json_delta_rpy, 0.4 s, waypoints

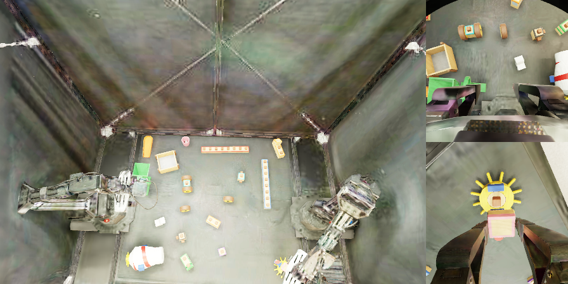R -222 -314 82, 1 0 -100, -85 53 -1, 30. L 29 312 214, 6 -35 -94, -100 -2 -6, 51. Camera -219 11 1244, 44 0 -90, 3 -100 2

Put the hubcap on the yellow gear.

{"right": {"position": {"x": 1.2, "y": -2.6, "z": -19.7}, "rotation": {"roll": -0.5, "pitch": -0.5, "yaw": -0.4}, "grip": 0.00}, "left": {"rotation": {"roll": 0.0, "pitch": 0.0, "yaw": -0.1}, "grip": 1.00}}
